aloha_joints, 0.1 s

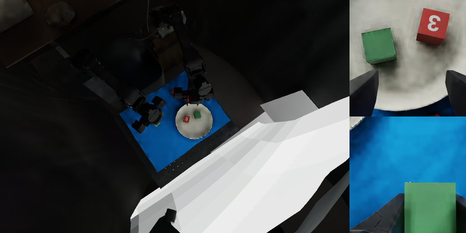R joints 16 124 109 -51 0 0, 497 -104 95, 39 11 -91, 28 -96 0, 25. L joints -12 131 116 -47 11 21, 538 98 96, 43 -29 -86, -59 -81 -2, 45. Camera 681 -114 1046, -15 10 -98, 58 82 0
[-0.217, 2.278, 2.033, -0.821, 0.191, 0.365, 0.53, 0.287, 2.171, 1.909, -0.891, 0.003, -0.001, 0.29]

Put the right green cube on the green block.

[-0.210, 2.119, 1.792, -0.836, 0.269, 0.605, 0.52, 0.287, 2.171, 1.909, -0.891, 0.003, -0.001, 0.16]
